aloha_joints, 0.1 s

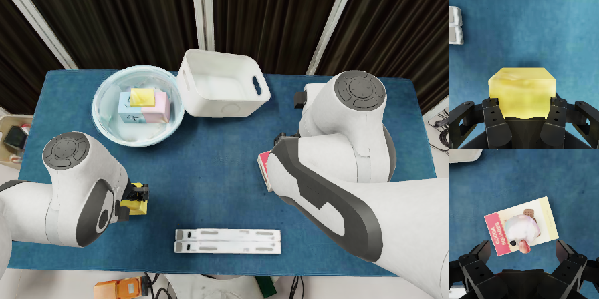R joints -8 -1 19 -143 -1 150 -37, 488 -155 166, 13 1 -99, 8 -100 0, 85. L joints -21 -5 24 -165 4 161 127, 353 257 80, 1 -2 -100, -12 99 -2, 52. Camera 186 7 859, 38 3 -92, 9 -100 1
[-0.365, -0.092, 0.411, -2.884, 0.061, 2.810, 2.224, 0.62, -0.142, -0.011, 0.338, -2.502, -0.021, 2.623, -0.653, 1.00]

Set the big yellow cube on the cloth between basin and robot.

[-0.387, 0.001, 0.409, -2.855, -0.008, 2.853, 2.266, 0.15, -0.142, -0.011, 0.338, -2.502, -0.021, 2.623, -0.653, 1.00]
